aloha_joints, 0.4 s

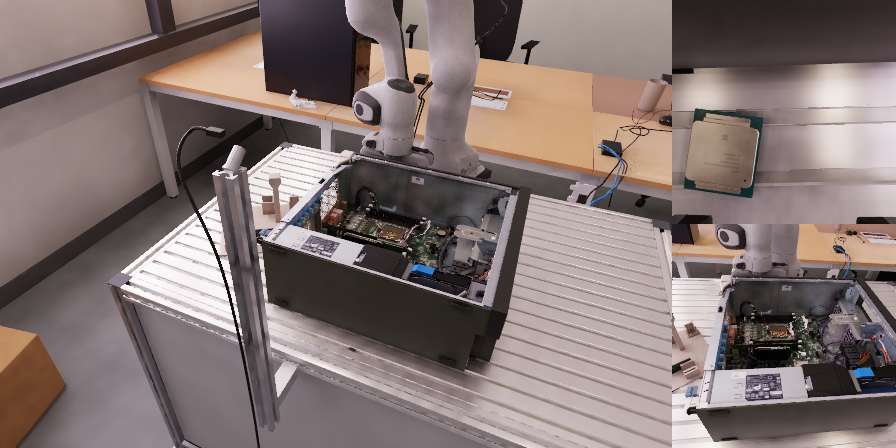R joints -56 15 22 -170 -130 173 115, 170 -20 55, 0 1 -100, 43 -90 -1, 60. Camera 958 737 702, -49 -64 -59, -79 61 0
[-0.978, 0.269, 0.390, -2.974, -2.264, 3.021, 2.009, 0.77]

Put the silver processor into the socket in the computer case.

[-0.986, 0.413, 0.539, -2.954, -2.271, 2.872, 2.254, 0.79]
